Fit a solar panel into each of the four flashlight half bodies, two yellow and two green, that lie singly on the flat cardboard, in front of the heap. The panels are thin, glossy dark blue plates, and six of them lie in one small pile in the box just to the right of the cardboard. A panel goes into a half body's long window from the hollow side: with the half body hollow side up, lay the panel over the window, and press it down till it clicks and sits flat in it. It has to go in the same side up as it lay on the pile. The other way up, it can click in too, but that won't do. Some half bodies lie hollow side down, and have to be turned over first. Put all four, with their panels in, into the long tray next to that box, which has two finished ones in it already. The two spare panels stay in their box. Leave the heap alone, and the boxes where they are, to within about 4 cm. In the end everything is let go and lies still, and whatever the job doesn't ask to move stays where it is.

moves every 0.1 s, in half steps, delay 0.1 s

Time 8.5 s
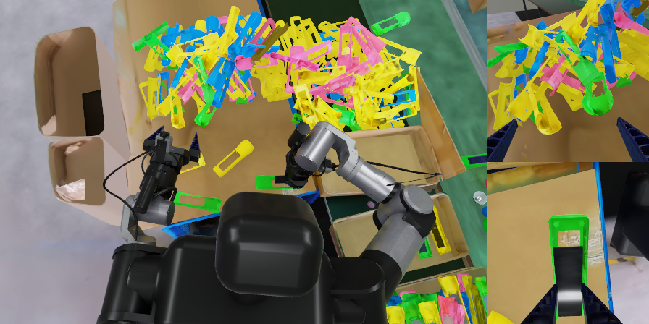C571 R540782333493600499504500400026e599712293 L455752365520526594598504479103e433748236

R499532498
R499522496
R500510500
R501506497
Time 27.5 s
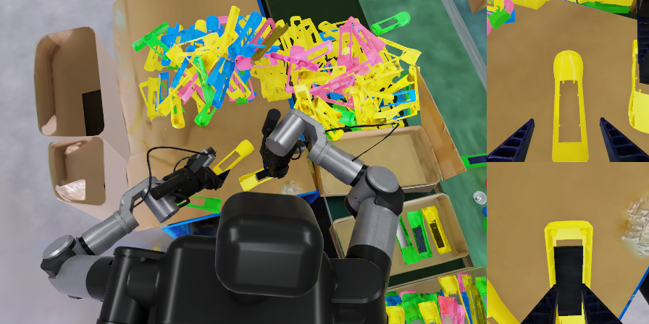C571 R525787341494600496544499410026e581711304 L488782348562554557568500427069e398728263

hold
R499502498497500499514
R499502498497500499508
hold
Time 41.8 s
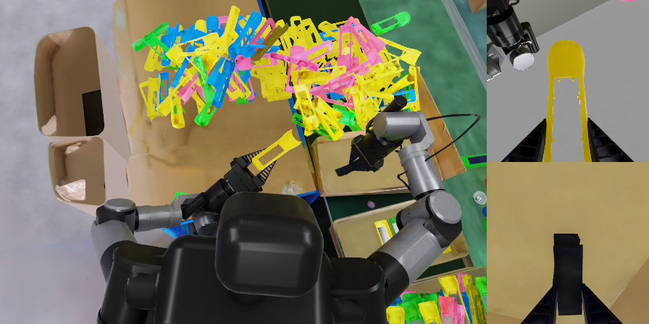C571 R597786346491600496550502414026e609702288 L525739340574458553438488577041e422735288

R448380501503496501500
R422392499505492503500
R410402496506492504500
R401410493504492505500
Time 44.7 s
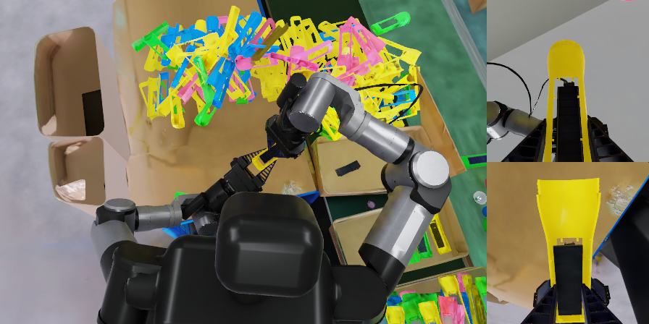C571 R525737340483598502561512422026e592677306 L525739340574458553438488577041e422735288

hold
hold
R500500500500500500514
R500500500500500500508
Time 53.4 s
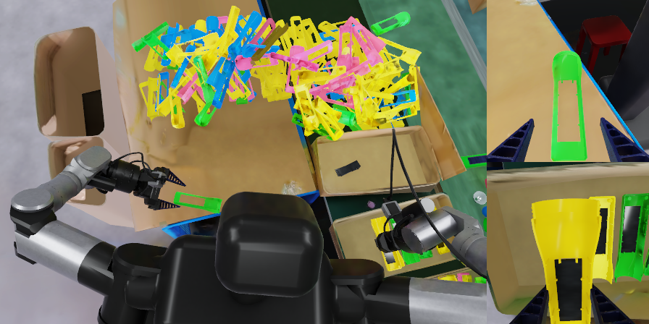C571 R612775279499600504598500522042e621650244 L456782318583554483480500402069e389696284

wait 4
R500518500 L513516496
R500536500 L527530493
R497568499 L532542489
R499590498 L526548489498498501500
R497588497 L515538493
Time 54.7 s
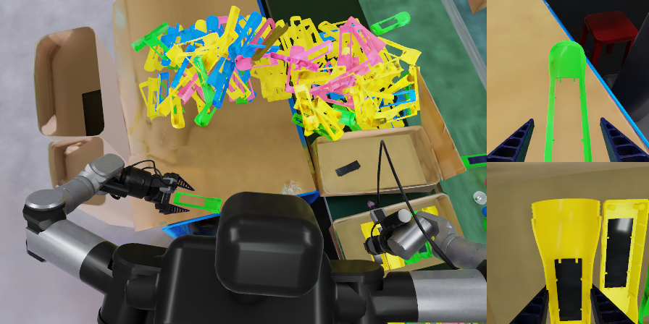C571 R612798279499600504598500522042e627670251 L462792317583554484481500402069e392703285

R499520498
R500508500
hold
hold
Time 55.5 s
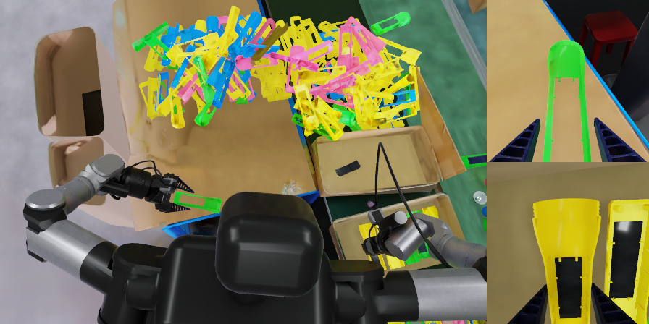C571 R612803279499600504598500522047e628674252 L462792317582554484481500402049e392703285

L500500500500500500492
L500500500500500500492
L500500500500500500492
R500482500 L500478500
R500462500 L500458500
R501420504 L532424500484490489490
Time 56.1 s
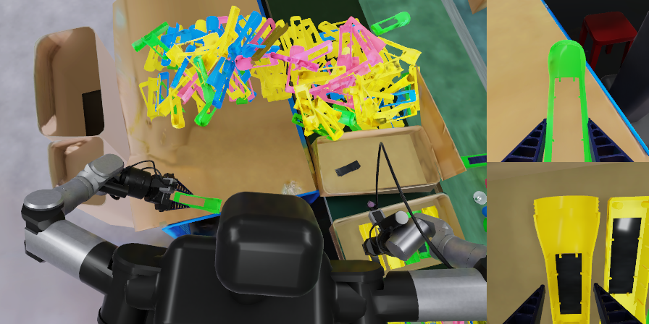C571 R612801279499600504598500521051e627671251 L462790316582555484481499402041e391701285

R497388505 L565402499466480480490
R496372518502504499500 L600410496443472468490
R490370528500510500500 L621426496426464461490
R482402573500534500500 L621432498417466458490
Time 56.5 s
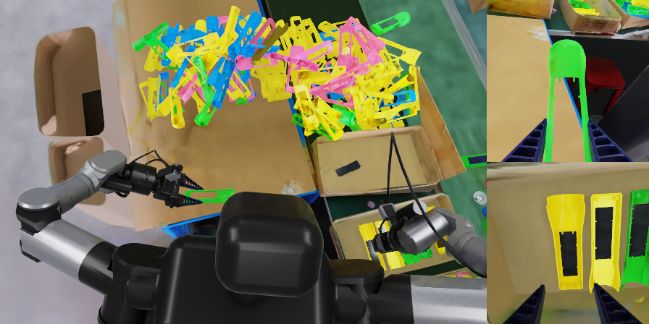C571 R612778280499600503598501518051e624656247 L477773317593534486497469405041e391700286

R475436609499554503500e512530530 L609430504413470459490
R469470635497562505500 L595430513411476460490
R471488640497568503500 L585432516411480460490
R465496642497570505500 L575436523411484460490
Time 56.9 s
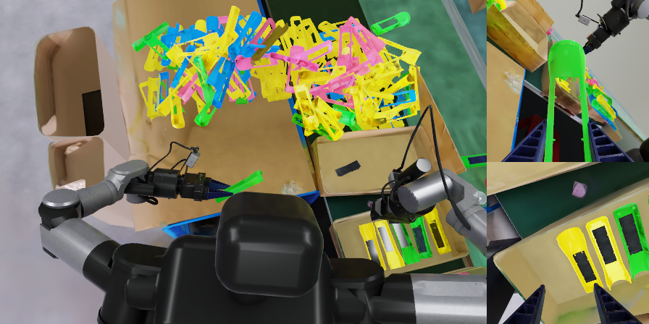C571 R607768300498600499597502477051e625662253 L499758318600498496497417444041e398712288

R468494644497570505500 L568438526408488459490
R469496641496570506500e475612601 L557444532410492456490
R469496641496570506500e455596606 L552450535410496456490
R468522626496566506500 L543460541409500454490
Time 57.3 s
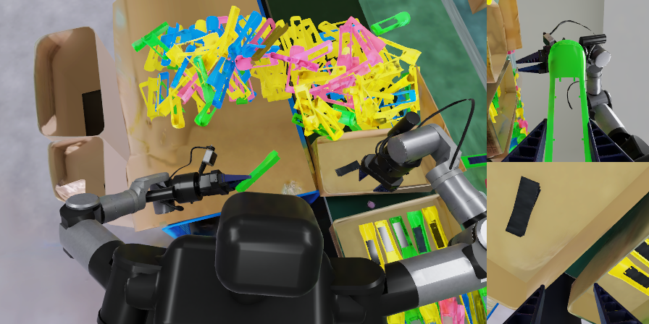C571 R600768328494600497573503431051e623684272 L513746325595472516470405506041e406723288

R473544616497560503500 L539466542411502454490
R487570561496534501500 L535478541413504453490
R499580522500510500500 L533484542414506451490
R504564499 L525492536427506457490
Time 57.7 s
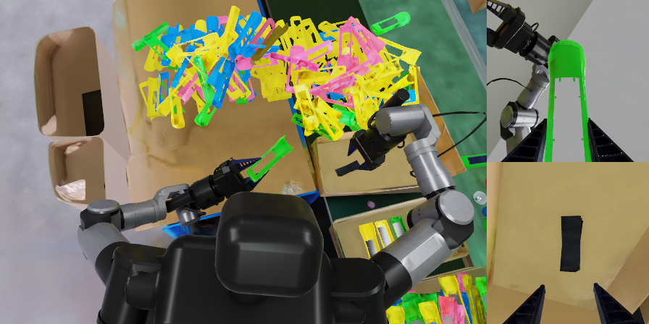C571 R595778346491600498547503412051e612696287 L521740334583458538444444561041e415732286

R501540496 L519498532439504463490
R503514501 L511498522460502473490
R502506499 L508496512475502483490
L501498508489500493490
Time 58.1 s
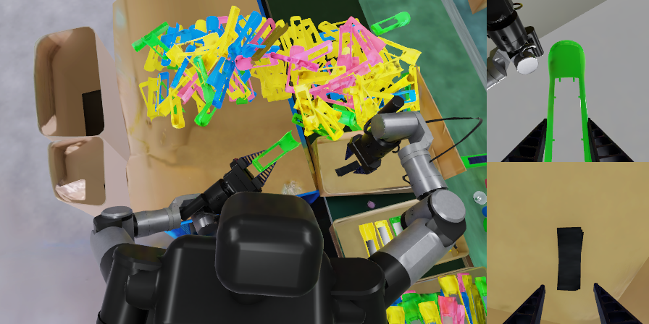C571 R595786346491600498546502411051e611700288 L525739339574458552438485577041e421738283

L501496504
L499496503
L499496503
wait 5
R503512501500500500485
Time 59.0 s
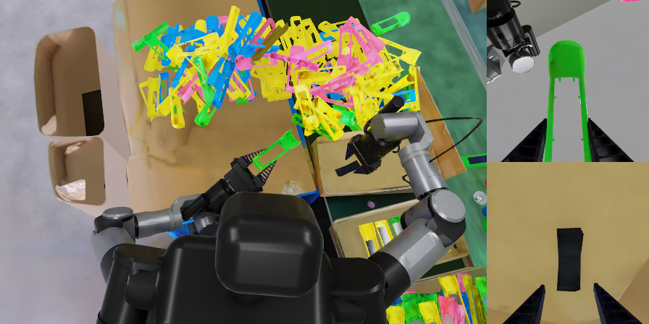C571 R595786346491600498546502411051e610700288 L525739340573458553438489577041e422738283

R503526503500502500485
R504534501498502501491
R504536499
R504526499
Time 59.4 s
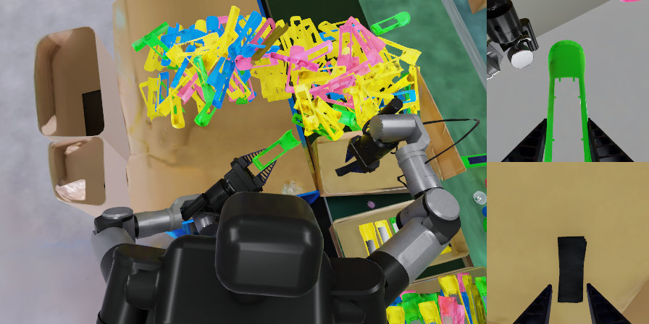C571 R596791347491600498546502411037e609702289 L525739340573458553437489577041e422738283

R501516497
R501508497
R501504497
hold
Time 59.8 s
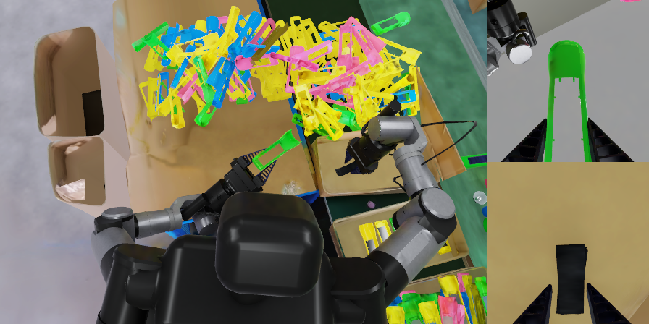C571 R596793347491600498546502411037e607704290 L525739340573458553437489577041e422738283

hold
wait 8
R500500500500500500485
R500500500500500500485
R500500500500500500491
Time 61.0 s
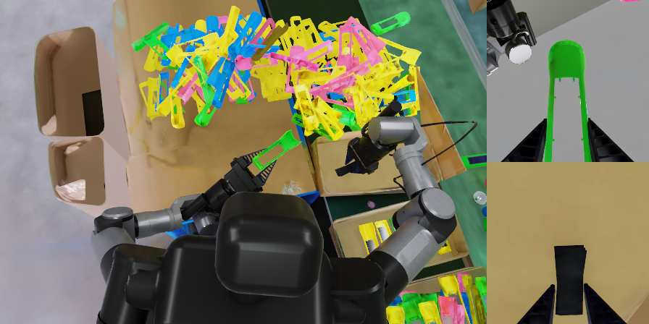C571 R596794347491600497546502411028e608704289 L525739340573458553437489577041e422738283

hold
R500480500
R500458500
R495410504503500501506
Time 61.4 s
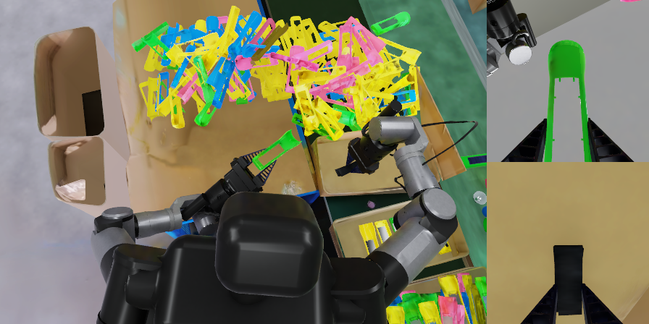C571 R597792346491600497546501411026e609702289 L525739340573458553437489577041e422738283

R487376506
R460366505504496501500
R430372500505492503500
R406386495504488505500
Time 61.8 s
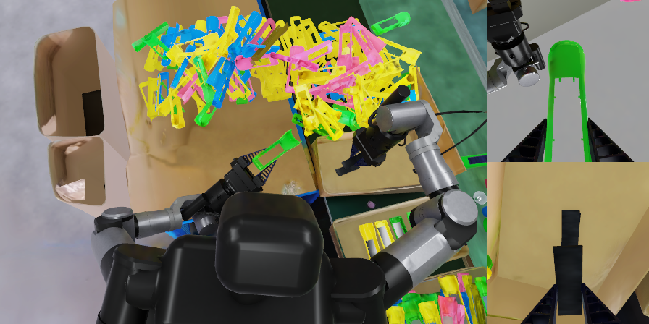C571 R591769346490599497546502411026e613693288 L525739340573458553437489577041e422738283

R397396494505490503500
R388402493505490503500
R388400493506488504500
R388402493506488504500
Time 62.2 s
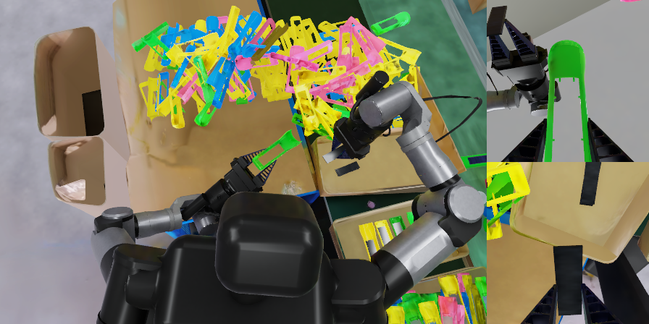C571 R571748344488599499551505414026e611686291 L525739340573458553437489577041e422738283

R386404492506488504500
R377418490504488505500
R372432490506488504500e441452545
R385464490505488503500e449458536
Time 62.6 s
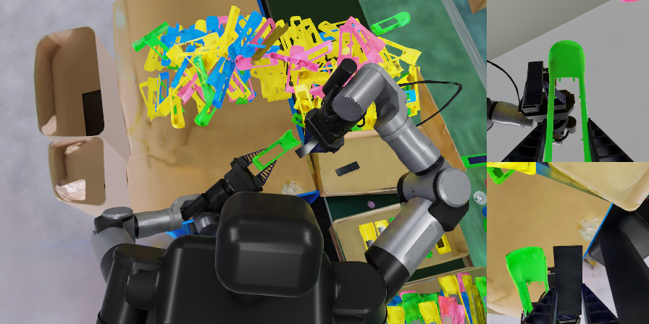C571 R546731342485599500557509419026e602680300 L525739340573458553437489577041e422738283

R400488491504490501500
R432502491501494502500
R456500496
R483500499e494484502
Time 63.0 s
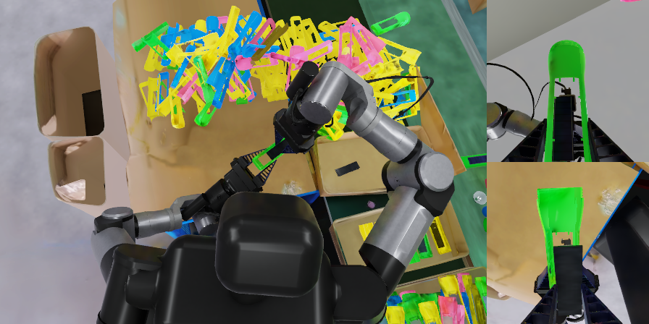C571 R528728340483599501562512422026e593676306 L525739340573458553437489577041e422738283

R494498500e499482498
R503498503
hold
hold
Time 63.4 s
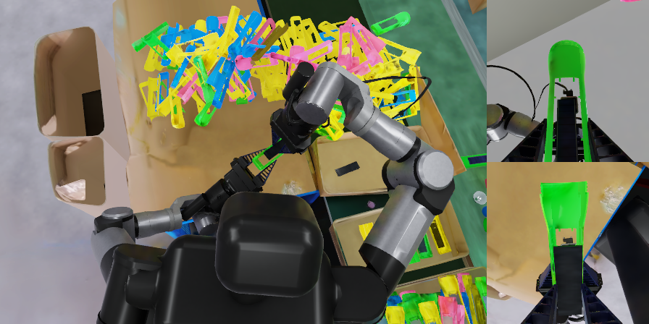C571 R527728340483599501562512422026e592674306 L525739340573458553437489577041e422738283

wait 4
R496516499
R492532501
R492544501
R492544503
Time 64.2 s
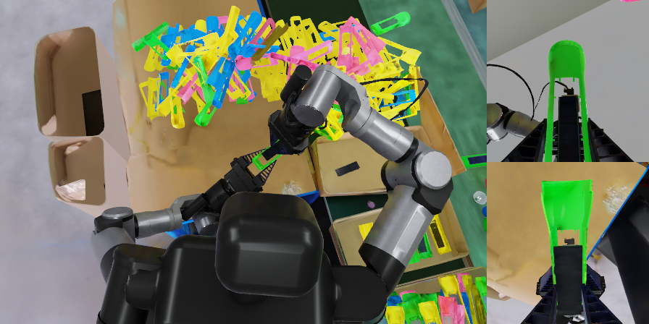C571 R526732340483598502562512422026e592676306 L525739340573458553437489577041e422738283

R496534499e500502500
R497522499e502496499
R501508502
hold
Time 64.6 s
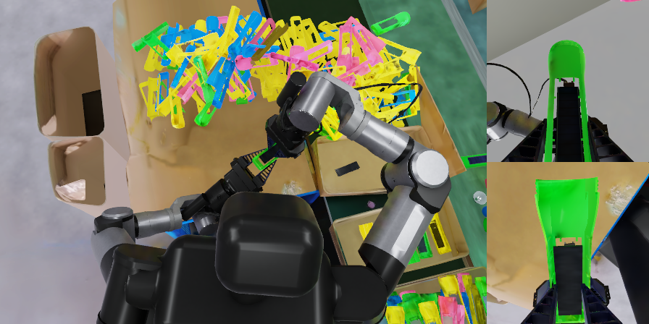C571 R525737340483598501562512422026e592677306 L525739340573458553437489577041e422738283

hold
hold
R500500500502500499514
R500500500502500499508
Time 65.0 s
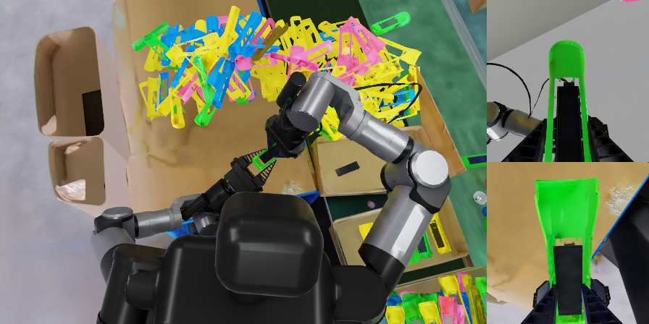C571 R525738340483599501562512422028e592677306 L525739340573458553437489577041e422738283

hold
hold
hold
hold
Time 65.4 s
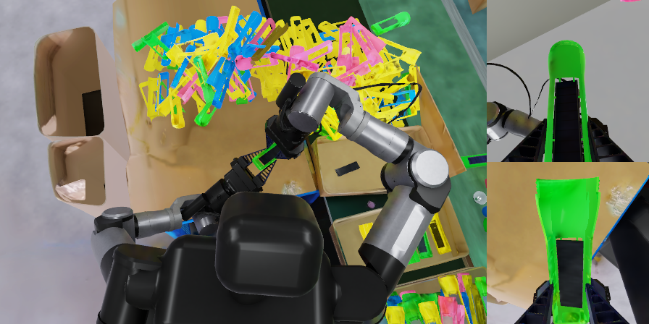C571 R525738340483599502562512422034e592677306 L525739340573458553437489577041e422738283

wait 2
R499502498500500500472
R497504499500500500472
R495510497500500500484
R494514496
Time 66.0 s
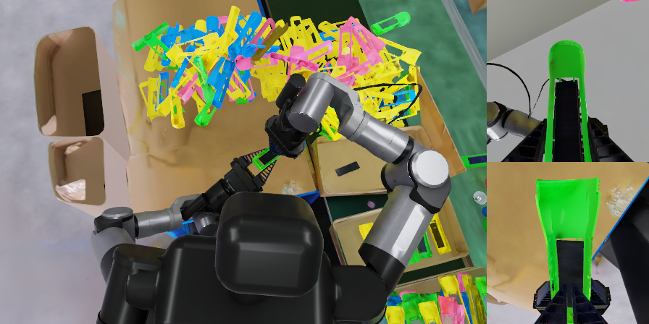C571 R524738340483599502562512422007e592677306 L525739340573458553437489577041e422738283

R496516495
R497516497
R497512499
R497510497
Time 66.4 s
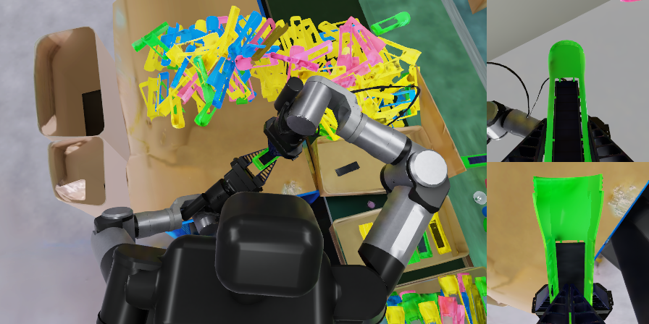C571 R524740340483599503562513422004e592678306 L525739340573458553437489577041e422738283

R497508499
R499506498
R499504498
R499504498
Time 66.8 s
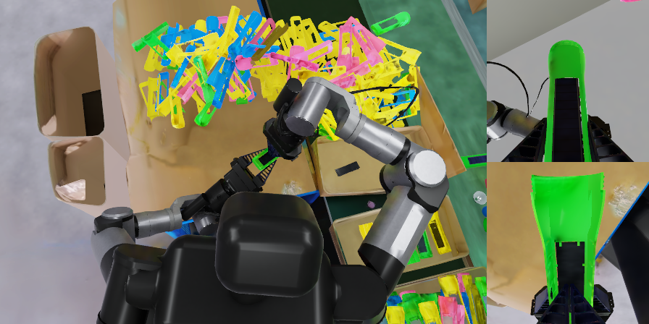C571 R523741340483599502562512422004e592678306 L525739340573458553437489577041e422738283

R501492497
R504480499
R504474499
R503474501
R502484499
R500492500
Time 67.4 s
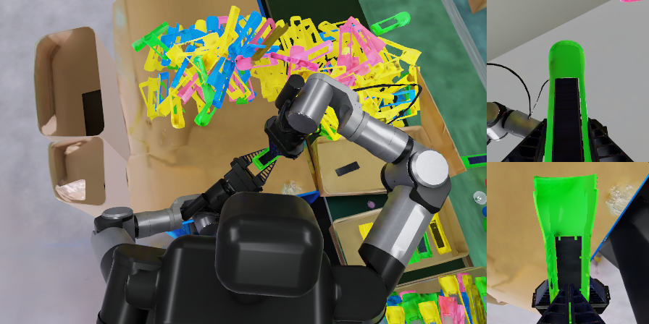C571 R524737340483599502562512422004e592677306 L525739340573458553437489577041e422738283

hold
hold
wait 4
R503500503498500501540
R506500504498500501540
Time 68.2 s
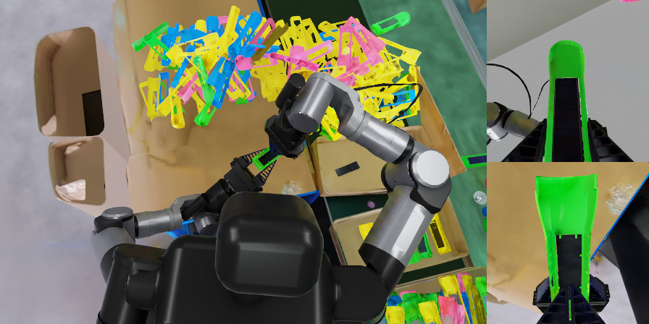C571 R524737340483599502562512422010e592677306 L525739340573458553437489577041e422738283

R510500511499500503540
R515502514497500503521
R515512512497500503509
R509520508
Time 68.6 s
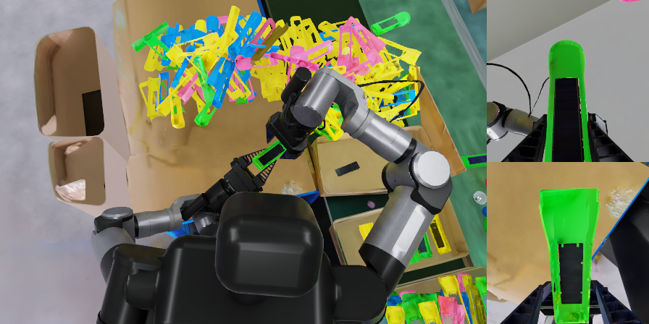C571 R526737342481598501562512423055e593677306 L525739340573458553437489577041e422738283

R504522505
R501522502
R498518501
R497512499
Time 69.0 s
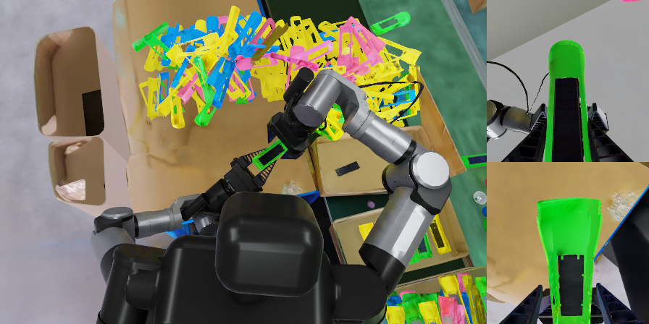C571 R527740343481598500562512423056e593679306 L525739340573458553437489577041e422738283

R500508500
R500506500
R500506500
R500504500
R500504500
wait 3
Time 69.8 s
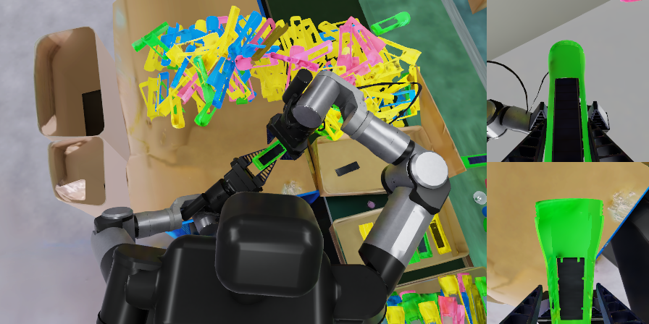C571 R527741343481598500562512423056e593679306 L525739340573458553437489577041e422738283

hold
R500500500500502500477
R500500500500502500477
R502500499500500500485
R500500500500500500491
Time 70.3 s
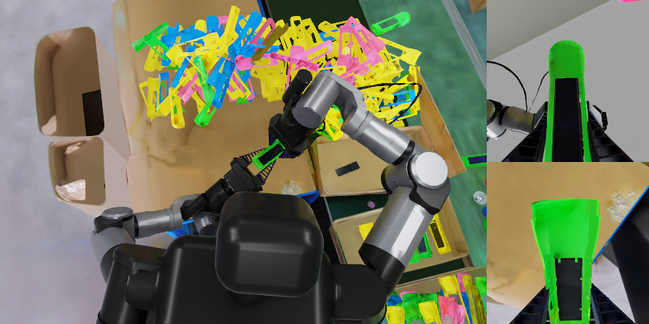C571 R527741343481598500562512422042e593679306 L525739340573458553437489577041e422738283

R500500500500500500491
R500500500500500500491
L501500497500502500530
L501500497500502500530
L499500503500500500520
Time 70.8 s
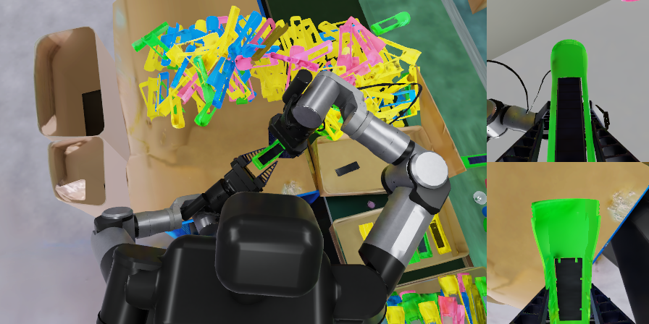C571 R527741343481598500562512422042e593679306 L525739340574458553438488578057e422738283

L499502503
hold
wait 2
R504480499 L482510489496500506500
R506460500 L467520477490500514500
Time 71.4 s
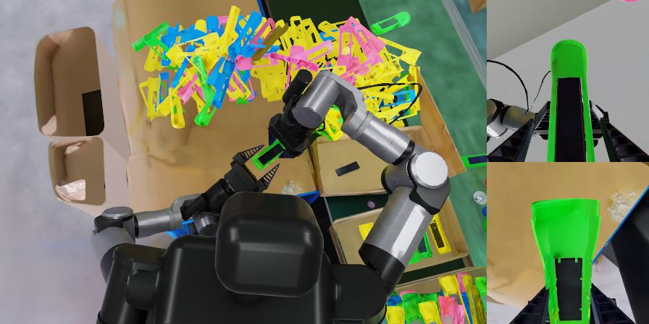C571 R527741343481598500562512422042e593679306 L525739340574458553438488577069e422738283

R534456476504488507490 L436516466490500514500
R563466448509476514490 L415500461492500509500
R584504424510466518490 L430494473495500504500
R589534412513460519490 L458490480
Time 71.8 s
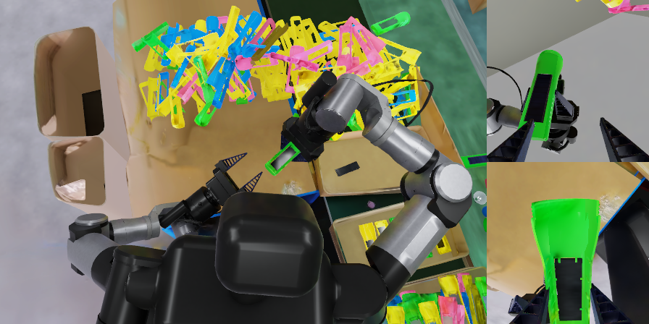C571 R537735336475597501570519431042e604676296 L511742334577468556439488578069e407731277

R594550403511462515490 L482494491
R590548403511462513490 L494500496
R592546404509460508490
R595548405509462503490
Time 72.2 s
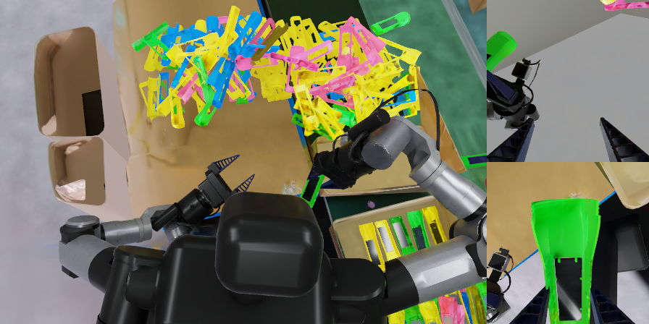C571 R556744317464593501585533458042e622674271 L507740333577468556439489578069e403729275

R593548406511462494490
R594548403509462489490
R594548401509462482490
R596550403510464478490
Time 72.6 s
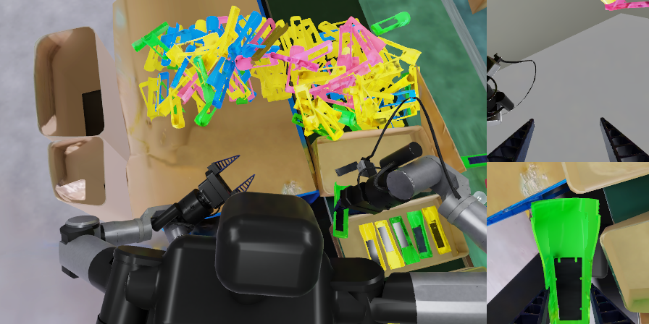C571 R576753298469595499595530488042e624658251 L507740332577468555439489578069e403729275

R592552402511462475490
R590554403511464475490e455422479
R561562425505474484490e477462508
R539570445501484489490
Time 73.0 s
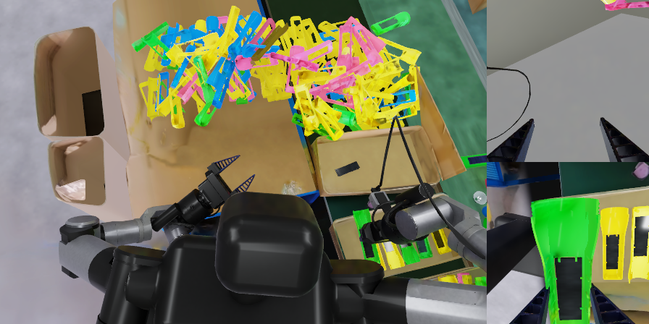C571 R595764281486599502598513517042e618644243 L507740332577468555439489578069e403729275

R513556475501492497490
R500538487
R500518500
R500506500
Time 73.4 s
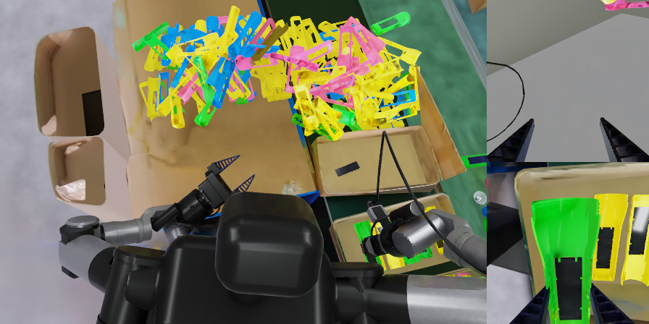C571 R599774276489599502597510523042e620647246 L507740332577468555439489578069e403729275

hold
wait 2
R500518500
R501536502
R497566499
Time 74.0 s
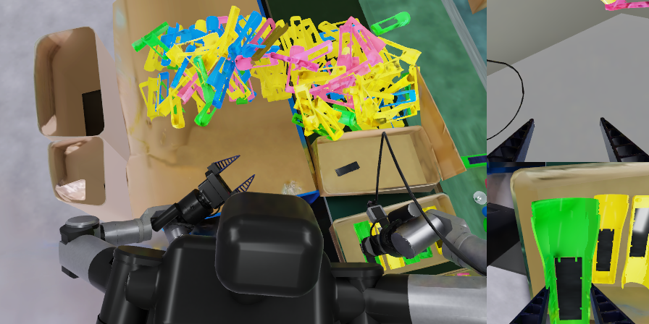C571 R599776276489599502597510523042e621649247 L507740332577468555439489578069e403729275

R499588498
R498588494
R501576497
R501560497
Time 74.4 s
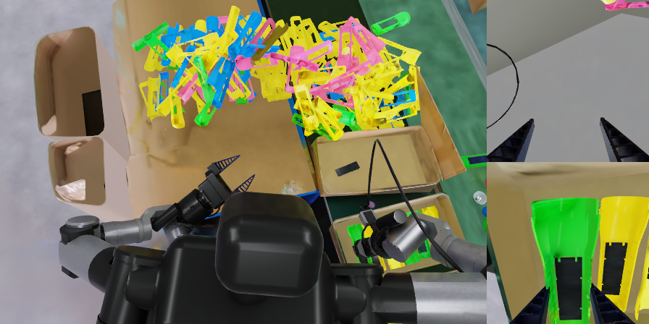C571 R598793276489599502597510523042e627667249 L507740332577468555439489578069e403729275

R501548497
R503532497
R504520499
R502508499
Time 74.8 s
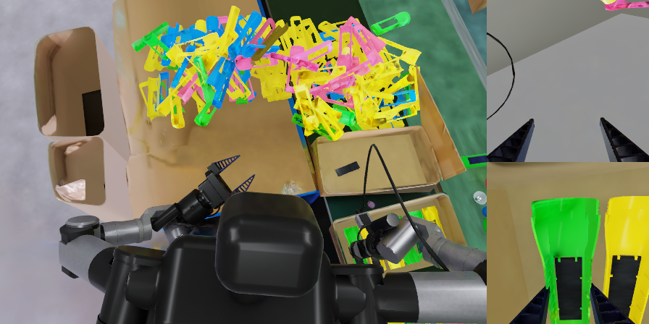C571 R598802276489599502597510522042e628676250 L507740332577468555439489578069e403729275

hold
hold
hold
R499500498500502500514
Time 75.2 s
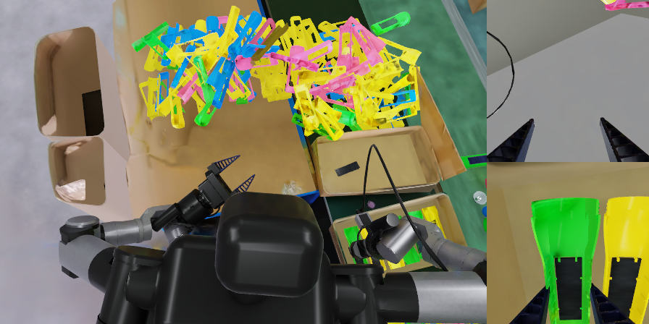C571 R599803276489599502597510522042e628677250 L507740332577468555439489578069e403729275

R500500500500502500510
R500500500500500500506
hold
hold
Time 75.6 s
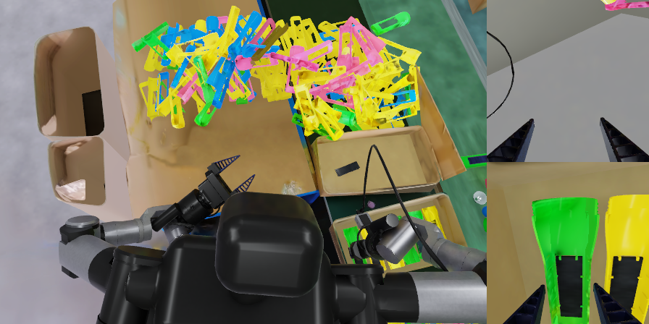C571 R598803276489599502597510522050e628677249 L507740332577468555439489578069e403729275

hold
R501480502
R501458502
R497414505
R495380504
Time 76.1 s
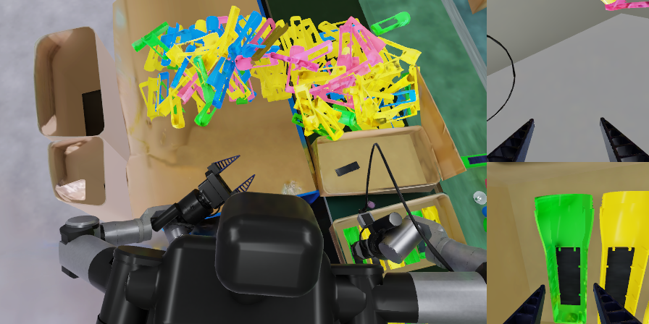C571 R599799275489599502597510521050e628673249 L507740332577468555439489578069e403729275

R496380506
R496396506
R497430505
R500456506
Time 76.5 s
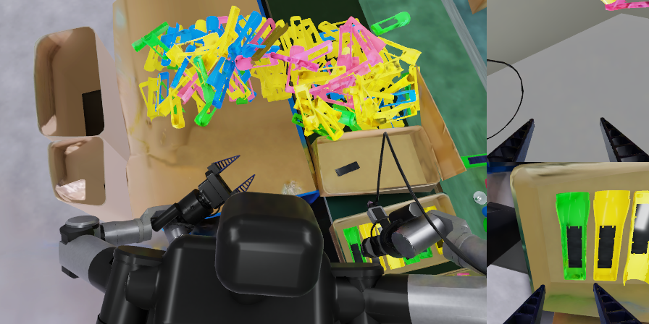C571 R599774275489599502597510521050e620648247 L507740332577468555439489578069e403729275

R497480503e484476503
R497494505e492490509
hold
hold
